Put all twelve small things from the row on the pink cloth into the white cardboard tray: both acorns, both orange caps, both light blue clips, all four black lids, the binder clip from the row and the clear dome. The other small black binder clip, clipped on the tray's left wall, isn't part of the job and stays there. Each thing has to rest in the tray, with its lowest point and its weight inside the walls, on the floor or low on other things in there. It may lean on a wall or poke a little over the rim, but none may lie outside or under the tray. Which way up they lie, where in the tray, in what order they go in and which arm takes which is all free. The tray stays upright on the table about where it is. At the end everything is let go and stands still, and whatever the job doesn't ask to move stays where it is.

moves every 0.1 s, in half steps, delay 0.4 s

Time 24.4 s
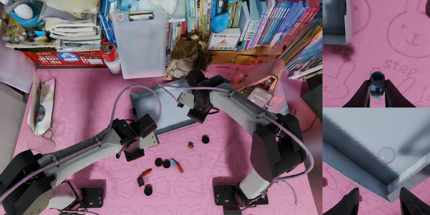C568 R540687317500600500551500586044 L475689283500600500535500406015

R502502496500504500500 L512494527
R503502490500508500500 L523486553
R510504475500522500500 L533486576
R516502463500534500500 L531498576
R517496459504542502500 L526510568494502506490
R516492463506546502500 L524514567494502506490
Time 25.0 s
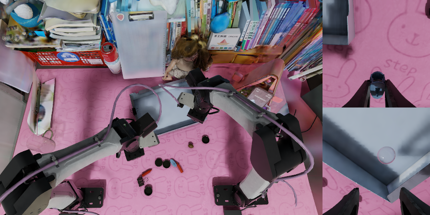C568 R541687317500600500551500586044 L476688285500600500535500406015

R514496463508548501500 L526514566494502506490
R514500463506550502500 L526514568494502506490
R514504463506550502500 L526518568494504506490
R514504465506550502500 L524522567494504506490
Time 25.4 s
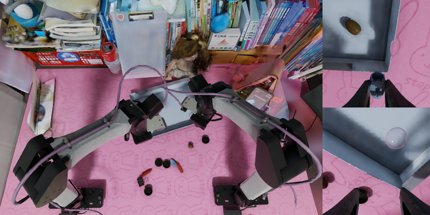C568 R544688310502600497563501577044 L484684299503600502536501407015

R507502482506538502500 L511526539493502508490
R505502484506534502500 L504544524493502508490
R505504486508532501500 L499556512493502508490
R509508479506530502500 L501564516492502506490
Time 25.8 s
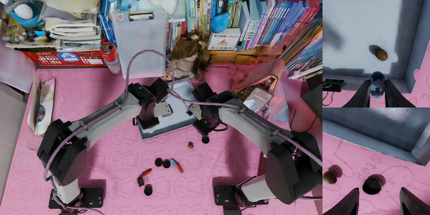C568 R547689302502600497580501560044 L490684313503600503536502407015

R503502488506522502500 L501554516494500506490
R502502496506520502500 L501548512
R500504498506518502500 L503542508
R502506494506516502500 L502544506
